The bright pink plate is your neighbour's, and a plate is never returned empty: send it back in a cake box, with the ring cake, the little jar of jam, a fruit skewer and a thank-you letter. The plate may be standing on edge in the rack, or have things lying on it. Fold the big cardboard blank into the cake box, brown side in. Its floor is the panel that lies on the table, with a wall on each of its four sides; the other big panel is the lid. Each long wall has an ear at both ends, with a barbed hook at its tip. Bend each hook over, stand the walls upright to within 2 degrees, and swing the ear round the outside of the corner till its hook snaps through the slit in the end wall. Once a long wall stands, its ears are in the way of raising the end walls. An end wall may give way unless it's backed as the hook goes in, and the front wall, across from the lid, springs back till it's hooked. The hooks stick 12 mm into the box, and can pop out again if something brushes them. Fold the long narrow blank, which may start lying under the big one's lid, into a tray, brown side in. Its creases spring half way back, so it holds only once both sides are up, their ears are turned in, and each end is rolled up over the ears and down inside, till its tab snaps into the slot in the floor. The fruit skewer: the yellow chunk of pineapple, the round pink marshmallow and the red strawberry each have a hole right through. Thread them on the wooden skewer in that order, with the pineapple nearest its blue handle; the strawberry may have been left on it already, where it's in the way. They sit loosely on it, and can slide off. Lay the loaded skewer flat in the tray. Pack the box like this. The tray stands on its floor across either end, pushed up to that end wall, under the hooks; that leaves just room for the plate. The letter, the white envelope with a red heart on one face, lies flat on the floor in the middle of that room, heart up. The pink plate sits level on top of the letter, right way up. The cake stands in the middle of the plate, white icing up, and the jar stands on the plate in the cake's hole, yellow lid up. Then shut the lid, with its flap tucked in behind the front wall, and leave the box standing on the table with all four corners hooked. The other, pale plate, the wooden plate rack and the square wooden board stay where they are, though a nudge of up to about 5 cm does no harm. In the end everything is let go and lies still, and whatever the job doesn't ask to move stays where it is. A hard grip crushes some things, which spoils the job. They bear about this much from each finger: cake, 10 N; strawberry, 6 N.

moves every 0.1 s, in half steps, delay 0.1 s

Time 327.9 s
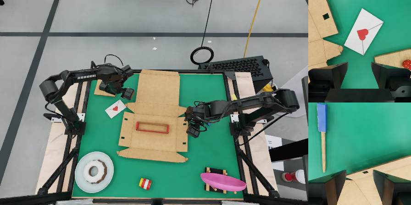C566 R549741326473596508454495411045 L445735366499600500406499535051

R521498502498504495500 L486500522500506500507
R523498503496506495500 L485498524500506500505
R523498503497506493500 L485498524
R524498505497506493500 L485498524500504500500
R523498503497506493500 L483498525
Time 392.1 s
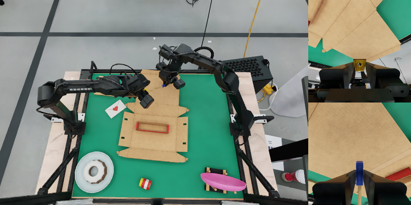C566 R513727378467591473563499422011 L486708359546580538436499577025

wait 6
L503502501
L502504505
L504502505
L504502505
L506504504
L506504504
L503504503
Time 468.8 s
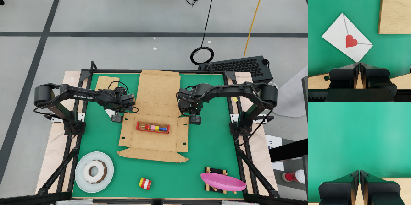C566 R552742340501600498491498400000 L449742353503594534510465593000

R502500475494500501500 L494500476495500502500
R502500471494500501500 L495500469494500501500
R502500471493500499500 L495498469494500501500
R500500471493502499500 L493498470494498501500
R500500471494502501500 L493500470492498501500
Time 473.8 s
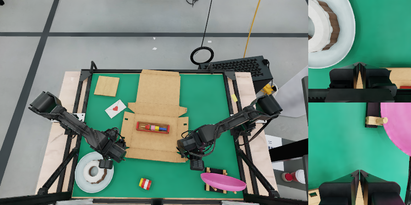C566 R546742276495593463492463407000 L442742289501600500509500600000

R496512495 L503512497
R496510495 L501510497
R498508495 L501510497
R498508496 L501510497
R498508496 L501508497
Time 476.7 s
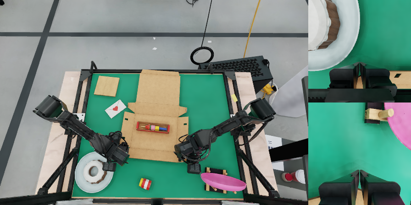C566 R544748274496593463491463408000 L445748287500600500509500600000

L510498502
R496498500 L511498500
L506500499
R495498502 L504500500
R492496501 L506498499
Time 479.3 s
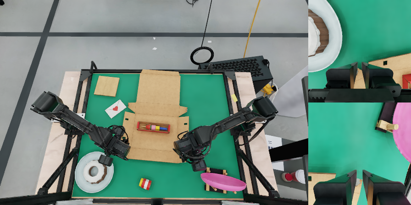C566 R545740279502595469521470407013 L446739294499600500536500593012

R498496516504474505509 L505498522500526500510
R496496519506472504508 L509498525502530499509
R497498517506476504505 L508498523502526499505
R497498517506474504509 L507498521500526500509
R496498519506472504509 L509498525500528500509
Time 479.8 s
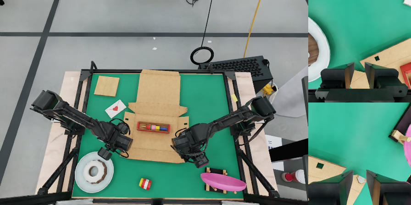C566 R544739283504596474541474412025 L448739299500600501555500584024

R495498518506474504506 L509498520500526500505
R495500518507474506509 L509498520500526500509
R493500518507472506509 L509500525500528500509
R496498515506476504505 L508500523500524500505
R496498515506474504509 L508500523500526500509
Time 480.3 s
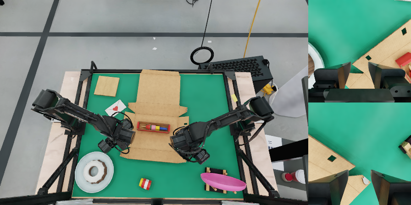C566 R543739288506598480562481424038 L450739305500600501573500568038

R493498518506472504509 L510498526500528500509
R495500518506474504506 L508498523500526500505
R495498518506474504509 L509498520500526500509
R495498518507472506508 L509500525501528502509
R496498515506474504505 L507500521500526500506
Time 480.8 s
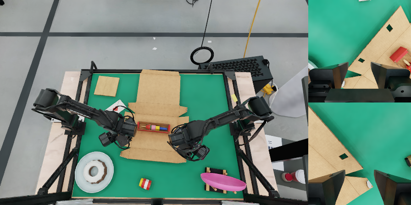C566 R541738292506599487579487440054 L453738311500600501587500549054

R495500518506474504509 L507500521500524500509
R494498520506472504509 L509500525502528499508
R495498518506476504506 L510498522502526499505
R494500516506476504509 L508498523501526502509
R493500518506472504508 L509498525500528500509
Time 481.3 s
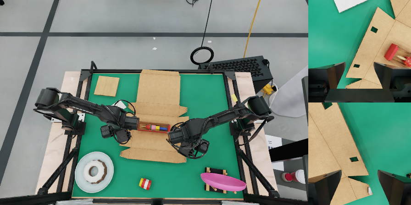C566 R540738297505600493589492456066 L455738316500600501595500530065

R494498516504474505505 L507500521500526500506
R494502516506474504500 L507500521500526500505
R495506518507472506500 L511500524500528500500
R494504516506474504500 L508500523500526500500
R496508515505478502500 L509500520500526500500
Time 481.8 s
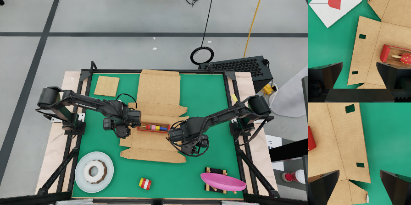C566 R538738301502600498598498480070 L457737322500600501600500506075

R495512513505480502500 L509502525501528502500
R499514512503484503500 L510502522500524500500
R497518508501490502500 L507504515500514500500
R500526504 L502510510
R500530500 L505510511
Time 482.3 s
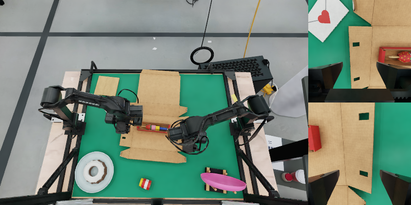C566 R538742304500600500599500490070 L459738326500600501600500491075

R500532500 L505510511
R497530499 L503510512
R500522500 L501508508
R500516500 L500518504
R502514499 L499526503
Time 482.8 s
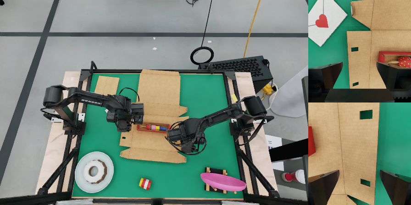C566 R537748304500600500599500490070 L460741329500600501600500491075

R502512499 L501532502
R500512500 L501530502
R500512500 L498530501
R502510499 L498522501
R502504499500500500490 L498524501
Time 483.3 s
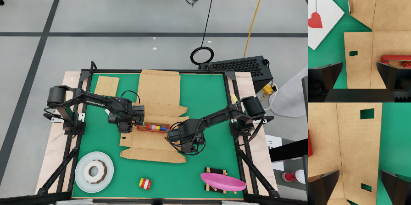C566 R537751304500600500599500490070 L460748329500600501600500491075

R499502498500500500490 L500526500
R500502500500500500493 L497518499
R497500499500500500487 L500506500500502500489
R497500499500500500488 L503502501500502500489
R499496498500500500485 L502502499500502500481
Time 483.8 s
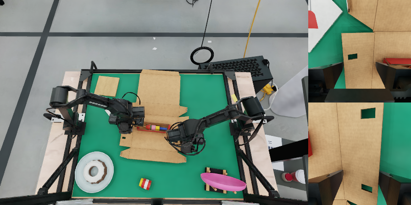C566 R537751304500600500599500490052 L460751329500600501600500490065

R504494498500500500490 L504500498500500500487
R503492501500500500485 L498496501501500502484
R503490501500500500488 L497492499500500500488
R501488502502500499484 L497490499500500500482
R498490501502500499488 L497490499500500500487
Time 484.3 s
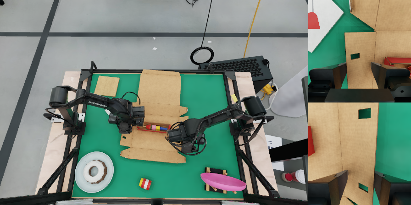C566 R537749304500600500600500490035 L460750329499600502600501490045

R496488500500500500485 L499488498497500499483
R494488501500500500489 L501488497498500501488
R490492502500500500489 L504486498500500500485
R487498501500500500493 L504486498500500500489
R486500502500500500490 L510490498500500500486
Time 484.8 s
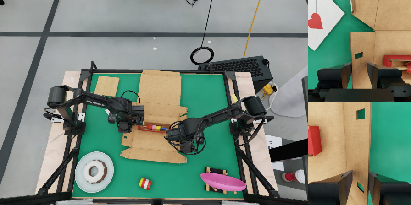C566 R535746304500600500599500490020 L460746329500600501600500490026

R487502501499500498491 L513494499500500500489
R487502501499500498494 L514494498500502500492
R489504500500500500492 L513498499500500500491
R489504500500500500493 L512502497498500501492
R489502500 L512502497498500501494
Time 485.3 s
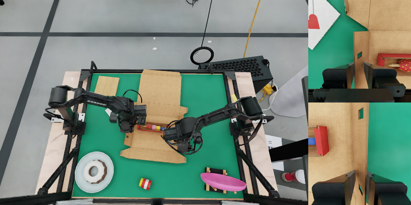C566 R532746304499600500599501489008 L464745329500600501600500490015

R494502501 L508502499
R494502501502500499493 L506504499501500502495
R494502501502500499494 L506502499501500502495
R494502501 L508502499
R495502502 L504504500
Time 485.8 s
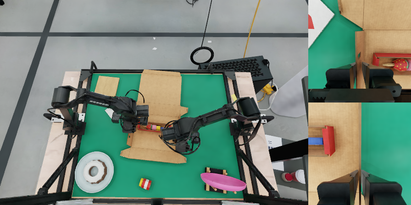C566 R530746305499600501599501489002 L466745328501600501599499490008

R494502501 L504504498
R498502501498500496500 L504504498500500500494
R498502501499500492498 L506504499500500500494
R498502501499500492498 L506504499
R496502502499498492498 L506504499
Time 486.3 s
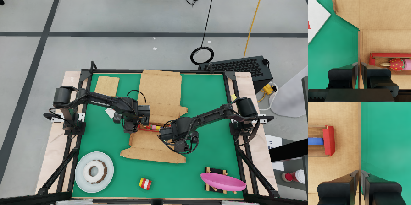C566 R529746305504600500599496489002 L468744328502600501599499490003

R498502501500500491498 L505504498
L502504499500500511500
L504504498501500517499
L502504499501500513499
L500504500
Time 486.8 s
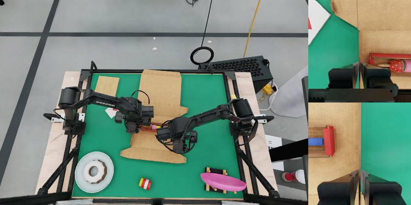C566 R529746305508600500599492490002 L469745328493600502599507490003

L498504501
L500504500
hold
L500504500
L498504501
L498504501
L500504500
L499504498
L498504501
L498506501
L498506501
L497504499
L497504499
R500502500500500500518 L498504501498500501519
R500502500500500500518 L498504501498500501519
R500502500500500500514 L500504500500500500514
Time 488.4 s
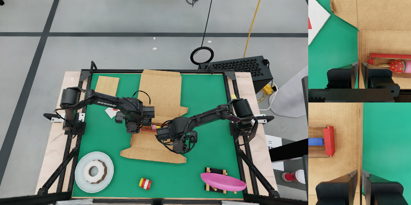C566 R529747305507600500599493490018 L469745328493600501599507490019

hold
hold
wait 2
R502474499500500509500 L497452499499500492500
R504448500501500517500 L493406499498500486500
R504448498501500513500 L492426506495494485500
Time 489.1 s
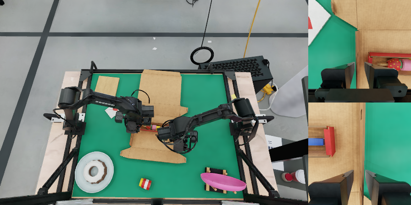C566 R529742305502600500599498490019 L469737328498600501599502490020

R502462499 L491472515493488490500
R501470502 L491498519492486492500
R503468501 L491496519490486493500
R502476499 L492496512493490494500
R497488497497510503500 L492496517491488491500
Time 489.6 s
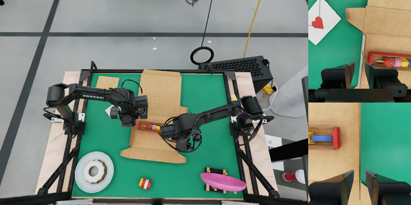C566 R530734305500600501599500490019 L466733332505600495600495500020

R490496498495520504500 L487496521489484490500
R488498497495524504500 L487496525487480490500
R490498498497516503500 L492496517492488492500
R490500498497516503500 L492496517490488493500
R490500498497522503500 L491496519490484491500
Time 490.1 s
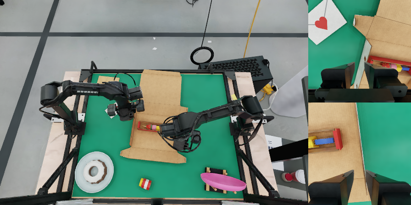C566 R528734305497600499597502476019 L464732336513598488598489513020

R488500499495526504500 L487496525487480490500
R491500500497518503500 L492496517492488492500
R490500498497516503495 L492496517492488492494
R490500498497520503495 L490496522490486491494
R486498498495524504500 L488496527486482489500
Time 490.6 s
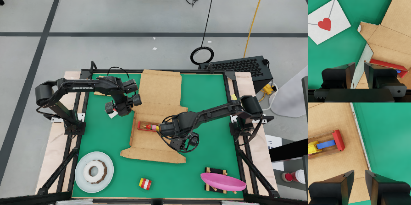C566 R525734304494600498590504458015 L461731342522596481595484528015

R490498498496518502500 L492496517492488492500
R490498498497518503500 L495498518492486492500
R490500498497520503500 L495498522490484491500
R488500499495524504500 L493498529486480489500
R491500500497518503500 L496498519492488492500
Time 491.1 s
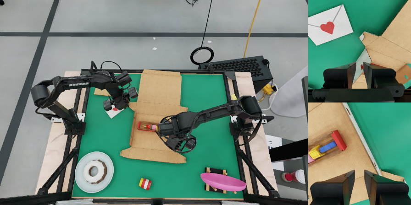C566 R523734304491600496581505442015 L459731348532592476588480543015

R491500500497518503500 L497500519492488492500
R490500498497520503500 L499500522490486491500
R488500499495524504500 L498500529486480489500
R490500498497516503500 L498500521490486493500
R490500498497516503495 L500502520492488492500
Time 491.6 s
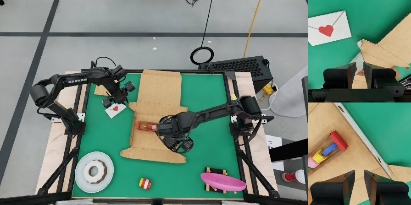C566 R520734304487599496570506429015 L458731353542587474580478556015

R490500498497522503495 L504504524490486491500
R488500499495526504500 L504504529487482490500
R491500500496518502500 L502502519490486493500
R491502500496516502500 L502504519492486492495
R488502499497520503500 L506506524490484491495
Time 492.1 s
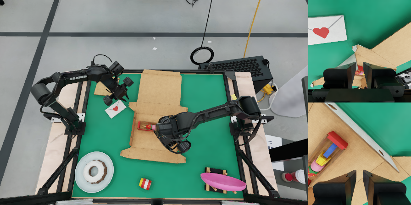C566 R518735303485599496558506419010 L459732358551582473572478566012

R488502499495526504500 L508508527487482490500
R493500499497518503500 L506506517490488493500
R493502499499516503500 L506506517492488492500
R491506500497520503500 L508506523490484491500
R488506499495524504500 L510508528486480489500
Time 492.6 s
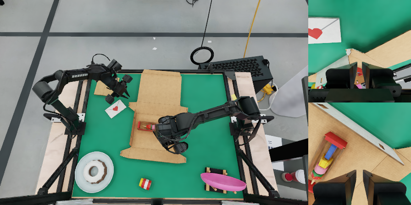C566 R515735303481598497542505409010 L461734364560575473560479577009

R493502499497516503500 L506506519490488493500
R493504499497516503500 L507506516492488492500
R493508499497522503500 L510506522490484491500
R491508500497526503500 L510508528486480489500
R495504498497518503500 L506504519492488492500
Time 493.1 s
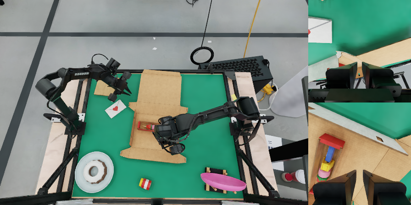C566 R513737303478597499524504403010 L463735370570568476547483587009

R496506500497516503500 L506506517492488492500
R496508500497520503500 L508508523490484491500
R494510501495526504500 L510508528487482490500
R496506500496518502500 L507506516490488493500
R497506499496516502495 L507506516490488493500
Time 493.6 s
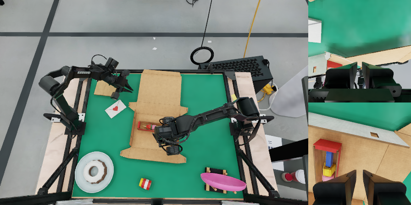C566 R512739303475597500507502400010 L465737375577561480534487593009

R497508497497520503495 L510510522490484491500
R496512500498524505500 L510510528487480490500
R498508501497518503500 L507506516492488492500
R500514500498508501496 L504506509493492494500
R500522500500504500500 L504508509494492496500
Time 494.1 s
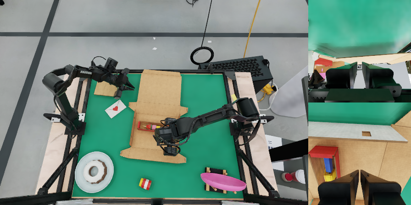C566 R512741303473596502494501400000 L467739379582555485523492597009

R499526498 L507510510494492496500
R500524500498504501500 L507506510496492495500
R498522501 L504506509496492495500
R499520498 L503504507496494495500
R499518498500502500500 L503506507494494496500
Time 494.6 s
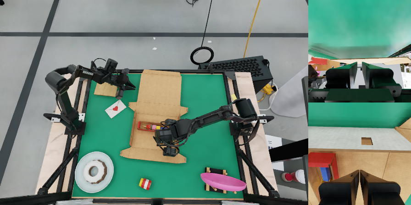C566 R512747303473596503492501400000 L469741382585551488516496599009

R499514498 L505504506497494497500
R500510500500502500500 L502504504
R500504500 L503506501497498499492
L504508500497498499492
L505508502
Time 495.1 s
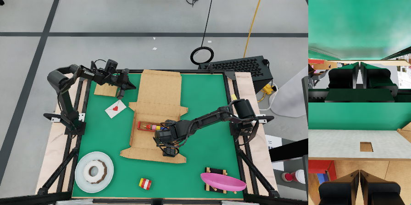C566 R512749303473596503491500400000 L469742383586549490513498599000

L504510500
L504510500
L505506502499498498500
L505506502
L503508501
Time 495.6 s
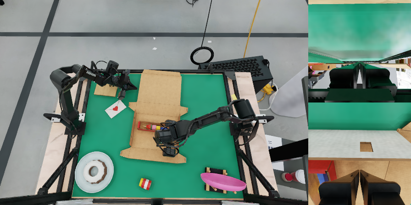C566 R512749303473596503491500400000 L471744383587548490511499599000

L503508501497498499500
L504510500
L504508500
L504508500
L503508501
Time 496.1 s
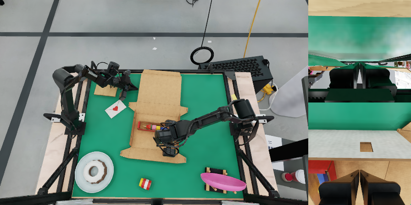C566 R512749303473596503491500400000 L472747383587548490511500599000

L503506503500498500500
hold
hold
hold
hold
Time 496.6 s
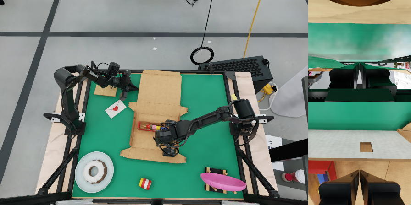C566 R512750303473596503491500400000 L472747383587548491510500600000

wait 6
R498504501
R498508501
R500510500
R502510499
R500506500
R502508499
R502508499
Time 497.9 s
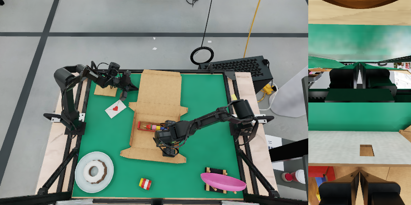C566 R511751303473596503491500400000 L472747383587548491510500600000

R500508500
R500500500
R500500500
hold
hold
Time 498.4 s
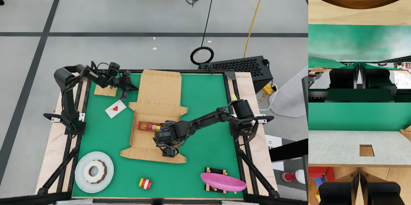C566 R511751303472596503491500400000 L472747383587548491510500600000

hold
R500504500 L510504498
R500506500 L521512497
R500508500 L525512498
R500506500 L524510500
R503504501 L526510499
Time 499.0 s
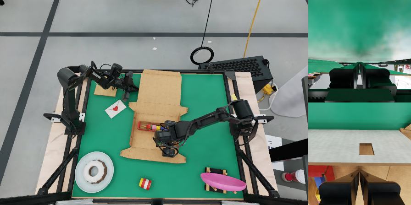C566 R511751303472596503491500400000 L476750382587548491510500599000

R503504501 L524510500
R503504501 L516492497500500489500
R503506501 L507476497498500481500
R503506501 L504478498498500486500
R503504501 L504476498498500486500
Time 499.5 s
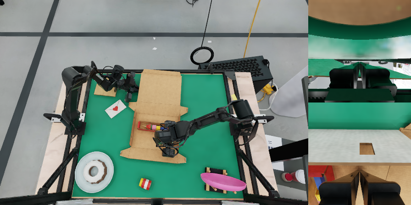C566 R511751303472596503491500400000 L479748382591541491509501600000

R503506501 L505472496499502483500
R503506501 L505476496500502485500
R503506501 L504476494501500487500
R504508500 L502472490499500487500
R504508500 L502466490498502486500
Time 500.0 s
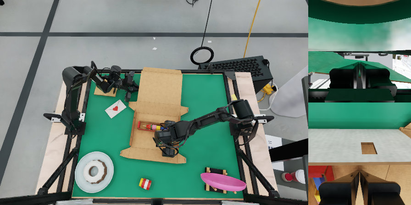C566 R511751303471596503491500400000 L480743381595530491509501600000

R504508500 L505472491500502489500
R504506500 L502474490502500495500
R504508500 L501472487
R504508500 L500470485
R504508500 L501470487
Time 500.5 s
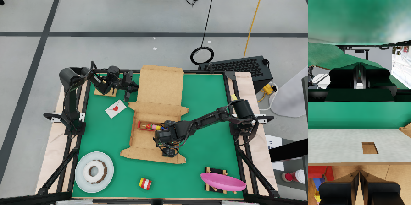C566 R510751303471596503491500400000 L480737378596526491509500600000

R504508500 L502470484
R504508500 L501472482501502502500
R504508500 L498472481501502506500
R504510500 L498474481502500510500
R504510500 L498474481502500510500
